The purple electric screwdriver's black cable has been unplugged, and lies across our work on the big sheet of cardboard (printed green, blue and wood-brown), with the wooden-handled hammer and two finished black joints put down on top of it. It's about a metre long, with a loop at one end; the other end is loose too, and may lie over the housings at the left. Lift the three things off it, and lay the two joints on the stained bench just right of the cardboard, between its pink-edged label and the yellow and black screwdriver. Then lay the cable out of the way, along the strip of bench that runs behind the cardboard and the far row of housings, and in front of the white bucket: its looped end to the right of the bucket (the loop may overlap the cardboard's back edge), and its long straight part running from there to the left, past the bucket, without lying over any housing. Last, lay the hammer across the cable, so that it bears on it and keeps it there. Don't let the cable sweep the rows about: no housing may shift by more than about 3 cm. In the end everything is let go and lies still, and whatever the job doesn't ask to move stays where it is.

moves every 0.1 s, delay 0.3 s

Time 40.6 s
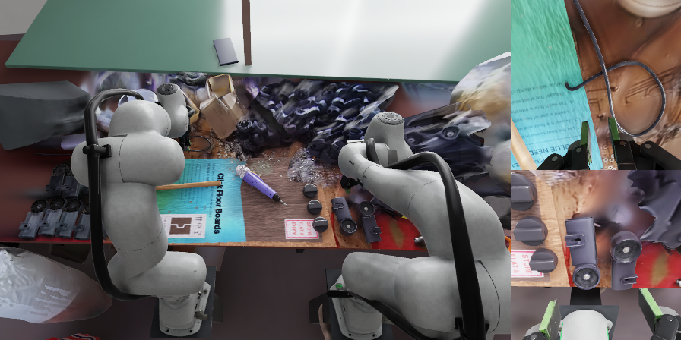C562 R586745357503599483598500517087e579625261 L418768411489599498501502600030e429634318

L487498444501495511506
L491498459501496508506
L493498471500497506500
L497499488500499503500
L499500496
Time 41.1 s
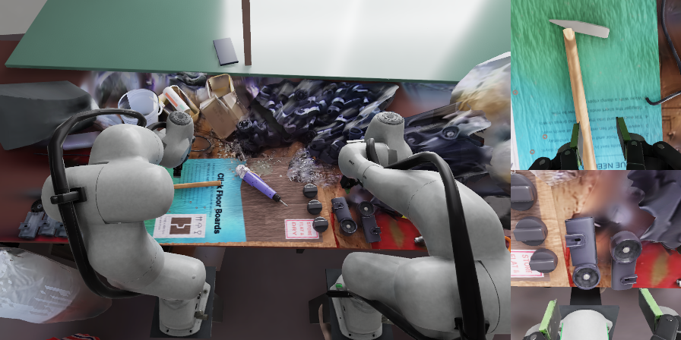C562 R586745357503599483598500517087e579625261 L413767385471596498492500600042e429626301

hold
hold
hold
L497510500
L495519499
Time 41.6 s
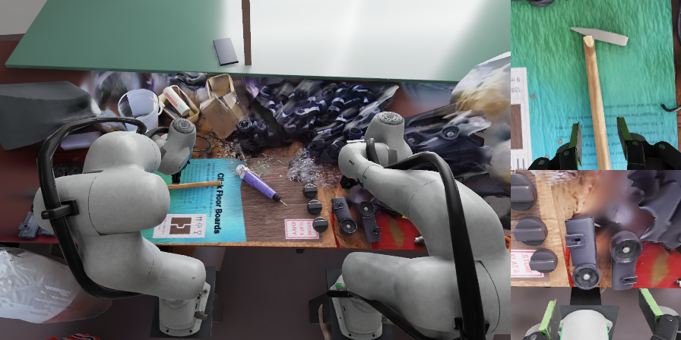C562 R586745357503599483598500517087e579625261 L412767382469595497491500600043e428626299

L491534499
L488541500
L490535501
L494525502
L498514502
L498515500
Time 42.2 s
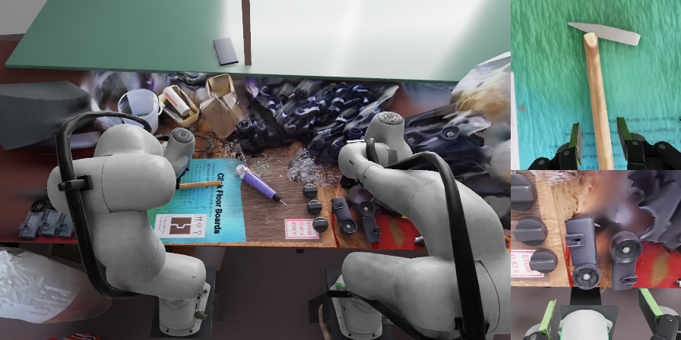C562 R586745357503599483598500517087e579625261 L408784381469595497491500600043e429629311

L499510501500500500460
L500504501500500500460
L500498501500500500460
L500499499500500500469
L500499499500500500478
